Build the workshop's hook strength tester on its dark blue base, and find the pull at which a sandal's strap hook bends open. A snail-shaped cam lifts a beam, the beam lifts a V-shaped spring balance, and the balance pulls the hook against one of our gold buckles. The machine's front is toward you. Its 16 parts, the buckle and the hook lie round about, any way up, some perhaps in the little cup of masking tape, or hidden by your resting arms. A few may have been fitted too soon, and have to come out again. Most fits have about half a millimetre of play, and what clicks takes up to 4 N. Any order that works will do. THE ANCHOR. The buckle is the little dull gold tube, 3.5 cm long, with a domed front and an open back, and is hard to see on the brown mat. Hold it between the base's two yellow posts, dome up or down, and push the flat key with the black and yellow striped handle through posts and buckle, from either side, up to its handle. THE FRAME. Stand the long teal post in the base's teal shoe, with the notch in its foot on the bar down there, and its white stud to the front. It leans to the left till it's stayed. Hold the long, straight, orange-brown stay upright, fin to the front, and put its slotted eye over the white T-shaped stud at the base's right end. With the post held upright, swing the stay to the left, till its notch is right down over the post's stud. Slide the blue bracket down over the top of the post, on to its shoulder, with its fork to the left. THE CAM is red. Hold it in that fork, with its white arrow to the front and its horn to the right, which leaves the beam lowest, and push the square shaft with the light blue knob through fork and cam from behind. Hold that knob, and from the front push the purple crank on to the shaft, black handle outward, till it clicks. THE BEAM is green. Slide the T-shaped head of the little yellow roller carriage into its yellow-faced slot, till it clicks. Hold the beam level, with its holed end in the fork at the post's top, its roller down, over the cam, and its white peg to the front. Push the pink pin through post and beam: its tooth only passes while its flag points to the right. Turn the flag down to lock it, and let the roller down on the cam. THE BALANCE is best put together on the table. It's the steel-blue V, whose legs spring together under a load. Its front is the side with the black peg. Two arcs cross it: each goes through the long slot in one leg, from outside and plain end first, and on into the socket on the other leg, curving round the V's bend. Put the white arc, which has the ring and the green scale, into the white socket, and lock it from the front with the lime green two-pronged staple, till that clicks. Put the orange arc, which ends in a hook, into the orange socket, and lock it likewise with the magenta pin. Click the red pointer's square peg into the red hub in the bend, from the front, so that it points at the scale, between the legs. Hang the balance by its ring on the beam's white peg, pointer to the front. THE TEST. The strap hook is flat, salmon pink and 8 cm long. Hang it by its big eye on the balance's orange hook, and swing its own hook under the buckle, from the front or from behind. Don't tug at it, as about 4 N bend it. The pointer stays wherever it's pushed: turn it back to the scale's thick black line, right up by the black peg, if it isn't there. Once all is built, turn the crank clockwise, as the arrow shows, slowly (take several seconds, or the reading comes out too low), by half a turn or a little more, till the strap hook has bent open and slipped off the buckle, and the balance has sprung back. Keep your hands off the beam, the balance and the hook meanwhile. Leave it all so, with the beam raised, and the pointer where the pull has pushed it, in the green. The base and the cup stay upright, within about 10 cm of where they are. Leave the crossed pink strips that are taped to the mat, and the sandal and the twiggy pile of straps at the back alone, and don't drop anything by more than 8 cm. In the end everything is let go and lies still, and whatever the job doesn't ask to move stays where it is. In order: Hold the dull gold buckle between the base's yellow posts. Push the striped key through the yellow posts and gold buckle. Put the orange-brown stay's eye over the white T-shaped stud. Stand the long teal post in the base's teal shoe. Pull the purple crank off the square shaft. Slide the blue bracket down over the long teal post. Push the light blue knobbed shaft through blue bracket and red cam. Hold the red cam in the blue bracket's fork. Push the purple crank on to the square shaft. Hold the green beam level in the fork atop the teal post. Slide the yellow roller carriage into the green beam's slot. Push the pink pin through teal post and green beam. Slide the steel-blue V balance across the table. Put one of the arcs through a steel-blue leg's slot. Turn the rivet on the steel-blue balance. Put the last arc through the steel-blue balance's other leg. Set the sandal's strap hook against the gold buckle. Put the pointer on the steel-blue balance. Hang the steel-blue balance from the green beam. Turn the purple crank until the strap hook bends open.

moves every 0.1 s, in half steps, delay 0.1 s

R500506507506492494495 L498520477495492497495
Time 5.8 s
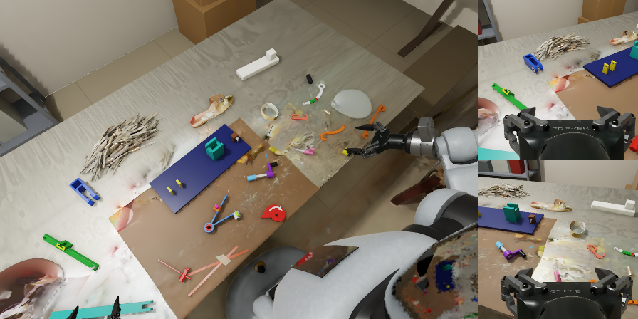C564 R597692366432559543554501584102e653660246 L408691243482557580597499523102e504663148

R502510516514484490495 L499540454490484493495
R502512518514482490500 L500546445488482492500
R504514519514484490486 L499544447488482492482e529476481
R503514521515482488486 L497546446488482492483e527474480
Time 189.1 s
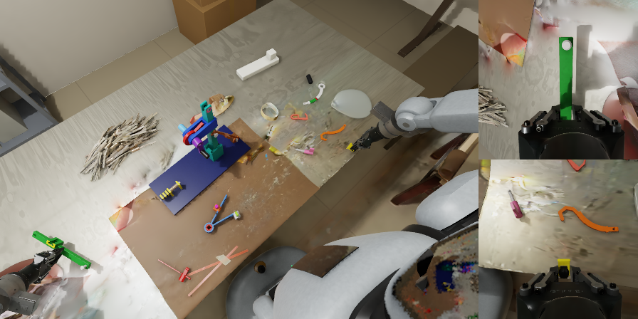C564 R616725375482597516566500575019e665581318 L352726276497585553463548421020e415596211

R498498503
hold
hold
R479492496500496507490 L525486509504488491490
R459484490499492513490 L549470520507474481490
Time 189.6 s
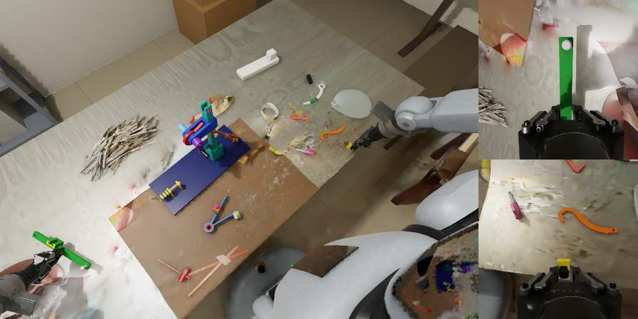C564 R615724375481597517566500575019e665581318 L353726276497585553465549420020e415595210

R470488490499494509490 L542476520507484485490
R472488492499494509490 L547478523508484484490
R462486489499492513490 L552470522510474480490
R453482489499492516490 L567462529511472476490
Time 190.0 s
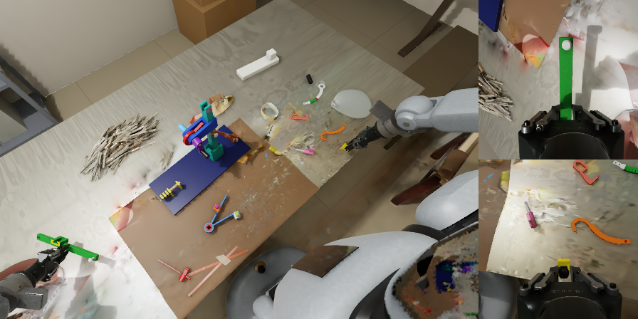C564 R608722373472595515562506578019e664580318 L361720279498582557484556419020e416591202

R451482487499492516490 L570462531511472476490
R452482486499492516490 L567462533511472476490
R454482487500492514490 L569464530512472474490
R453482484501490517490 L567462529512474474490
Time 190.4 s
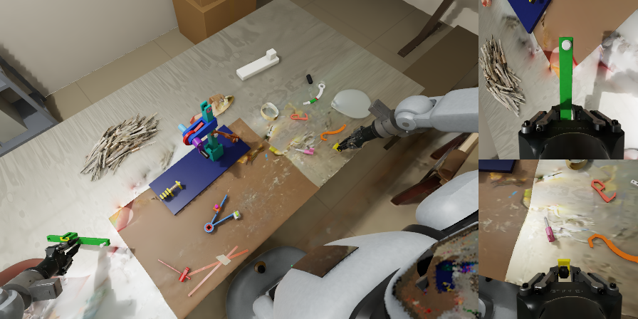C564 R598718371461591513557513581019e665580317 L373713284498578562512562422020e418588190

R449480484501490517490 L567462529510474473490
R451482483499492516490 L566462531510474473490
R447480483500490519490 L566462531510474473490e523540431
R451480483501492517490 L564464530510474473490e526558426
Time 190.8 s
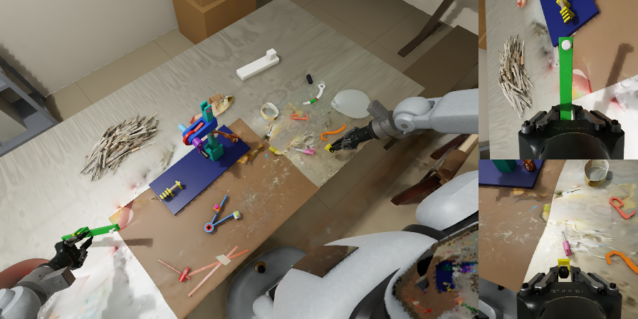C564 R588714368449586510549519585019e665581317 L385706288500575567539562431020e422591178

R454484482500492514490 L562460533513474473490
R451482480499492516490 L562458533513476473490
R450480482501492517490 L563462531512476470490
R453480481501492517490 L559456533514476471490
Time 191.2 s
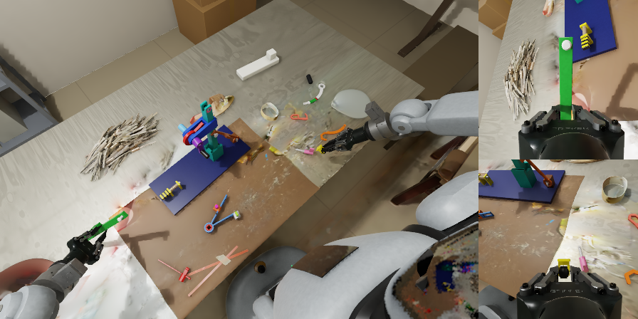C564 R579710365439579507542524587019e665583317 L397701292501570571563555445020e429609163

R454482480501492517490 L556456531511476472490
R454482480501492517490 L560468525510476470490
R453482477501492517490 L559466526508478472490
R453480477502492518490 L558468525510478470490
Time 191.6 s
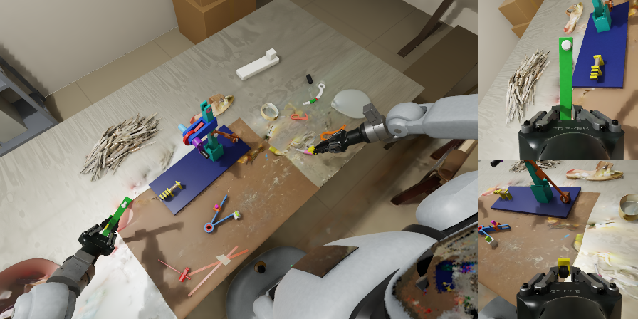C564 R569706361430571505534528590019e666586317 L408694297501565576582543462020e436620157

R453480477502492518490 L556466527511480472490
R456482476501492517490 L555468526510480470490
R456482476501492517490 L553468525511478469490
R456482476501492517490 L553470525511478469490e529552495
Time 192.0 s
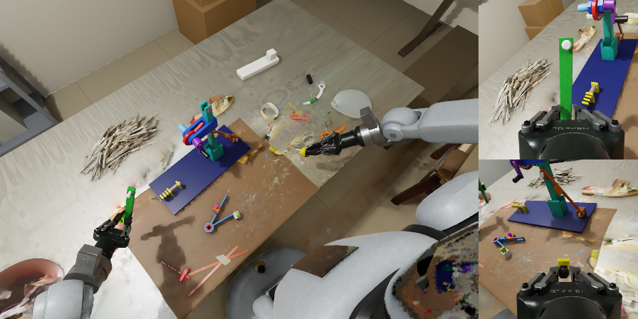C564 R560702357421562502526530592019e667590318 L419689302503559580595525479020e441628155

R455480474501492517490 L554472523509480468490
R457480475502494518490 L553470525508482469490
R459480476502494518490 L551472524508482469490
R459482471501492517490 L553474525509482468490e514522500
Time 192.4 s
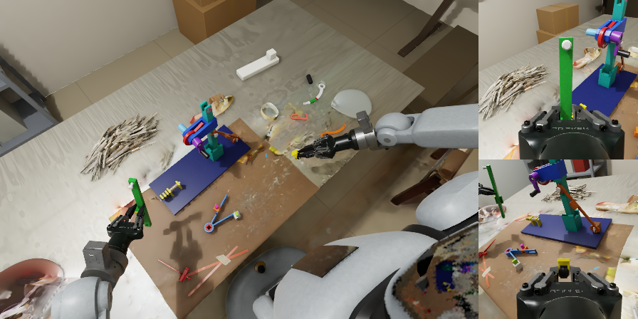C564 R551698353414551499518532593019e667595318 L429684306503554584600503495020e447638154

R457482470501492517490 L551476524510482466490e510512499
R456480472502494518490 L549480520509484468490
R456478472502494518490 L552482519507484467490
R458480468502494518490 L551478521509484468490e517522504
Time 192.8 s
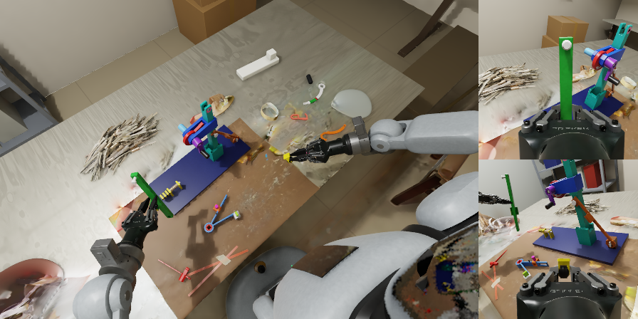C564 R543694348409541496510532594019e667602318 L439680311504548588597478508020e451644154

R460480470502494518490 L551478521510484466490e506510502
R461482468502494518490 L549486517507486467490
R462482466502494518490 L549486520507486467490
R462482466501494517490 L548482521508486465490e510518507
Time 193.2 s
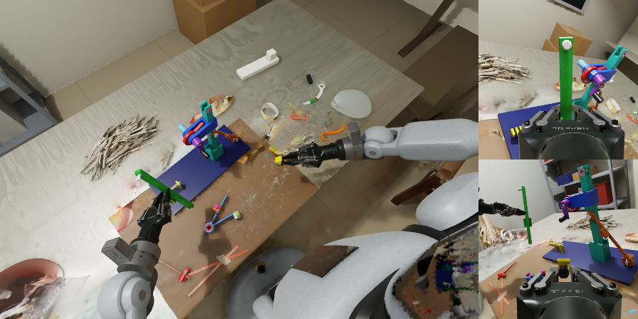C564 R535690342404529493502530595019e667609318 L448677314504542591587454517020e455650155

R464482467502494516490 L549482520508488465490e500506504
R462482466502494518490e500554486 L546488518506488466490
R461480465502494518490e498560482 L546486520507488464490
R462482466502496518490 L546484520509488463490e527532510
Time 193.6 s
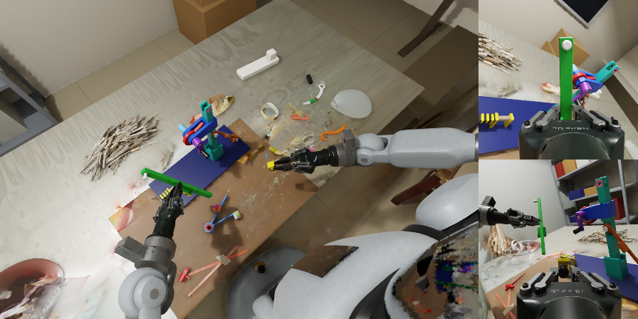C564 R527686336402517489495528596019e666618317 L458674318505536593570432522020e459655157

R464480467502496518490 L545486519509488463490e528528508
R464482467502496518490 L546490518507490464490
R466484468502496518490 L545488519507490464490
R466482468502496518490 L543488518508490462490
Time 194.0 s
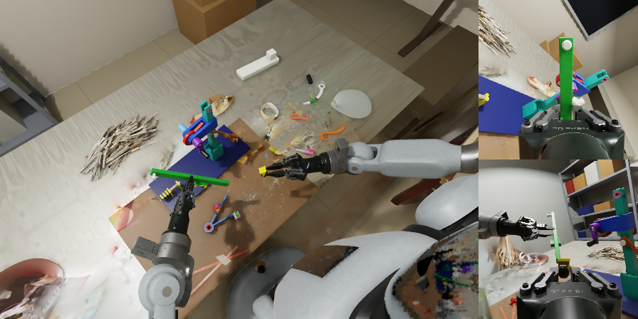C564 R520682329401504487488525596019e665629314 L467672322506529596548415523020e467662159

R464482467502496518490 L543488518508492462490
R464482467502496518490 L543490518508492462490
R466484468501498517490 L543490518508492462490
R466482468502498518490e479564470 L543492518506492461490
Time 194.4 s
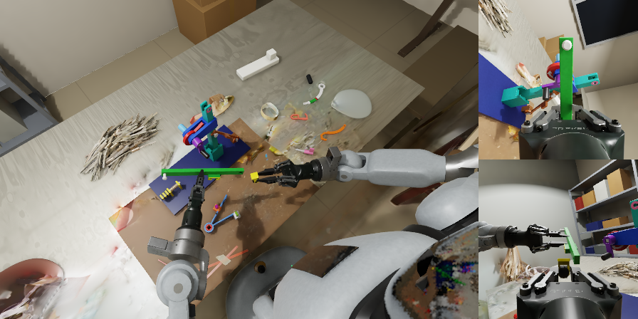C564 R513678322402492485483521596019e661640311 L475670326506522597521404520020e477670162

R464482467502496518490e475568465 L541496517505494463490
R468484487501498510490 L543496518505494463490
R473486504 L541498517506494461490e568524516
R474484512 L525500509505496477490e547514509
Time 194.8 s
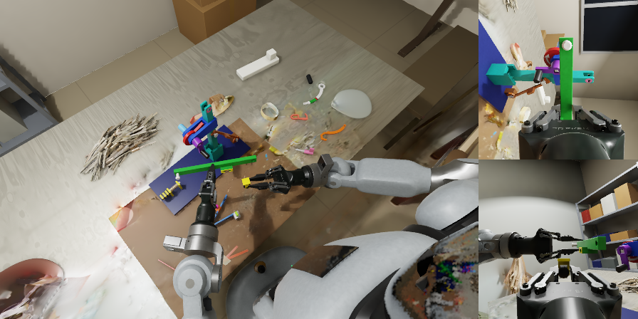C564 R506675318403483483480519596020e657650307 L484668330507516599493402516020e487675165

R471480508 L508504503502498494490
R483488504e490516493
R486490503e490516493
R483494504
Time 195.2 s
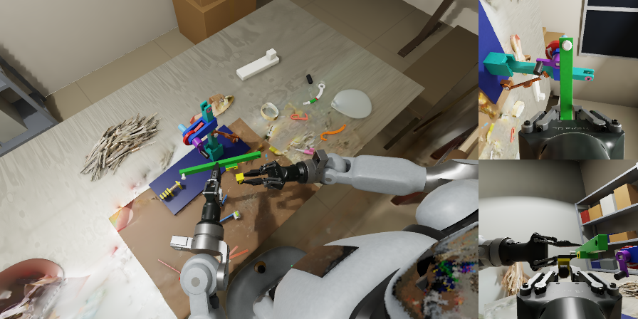C564 R502672320403483483480518596020e655653307 L486668330506514599487402514020e493676166

R483492504
R491496503
R491500503
R490500505
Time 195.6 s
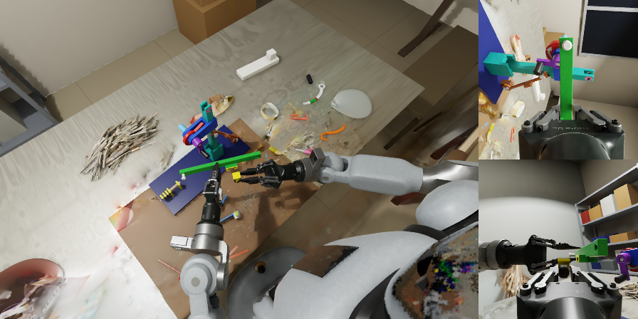C564 R500671320403483483480518596020e653655307 L486668330506514599487402514020e493676166

R490502505
R490502505
R490504505
R491502506
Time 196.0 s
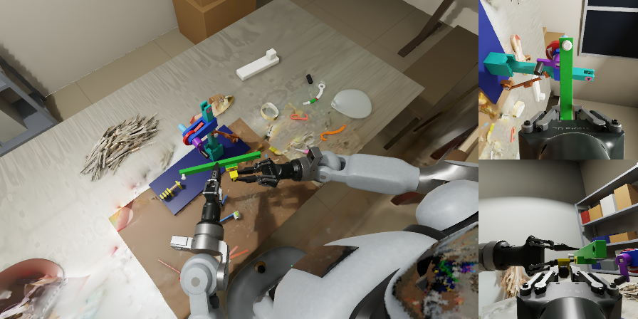C564 R498671321403483483480518596020e652656308 L486668330506514599487402515020e493676166

R496504502
hold
hold
hold
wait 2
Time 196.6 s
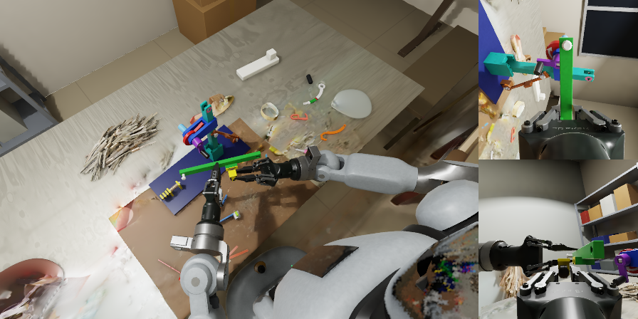C564 R497671322403483483480518596020e651657308 L486668330506514599487402515020e493676166

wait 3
R501500503
R498500506
R499502509501502498490
R499502509
R502500508
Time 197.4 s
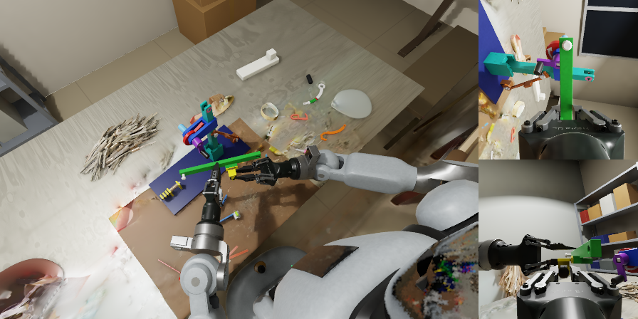C564 R497672323403484483480518596020e651657308 L486668330506514599487402515020e493676166

R499500509
R500500512
R499500513
R499500509
